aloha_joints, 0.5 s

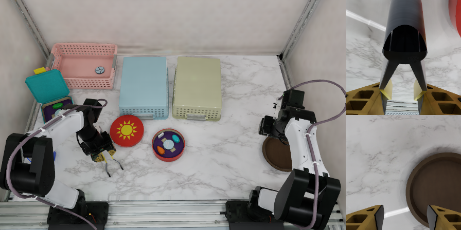R joints -15 71 52 -52 0 -1, 256 -378 127, 32 -9 -94, -27 -96 0, 46. L joints -8 88 50 -60 15 -37, 195 224 56, -18 -25 -95, 48 -86 14, 30. Camera -170 -2 969, 51 -2 -86, -1 -100 1
[-0.141, 1.531, 0.864, -1.040, 0.266, -0.642, 0.32, -0.255, 1.238, 0.907, -0.906, -0.005, -0.012, 0.49]

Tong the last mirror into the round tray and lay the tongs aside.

[-0.136, 1.536, 0.828, -1.107, 0.299, -0.654, 0.32, -0.255, 1.238, 0.907, -0.906, -0.005, -0.012, 0.49]
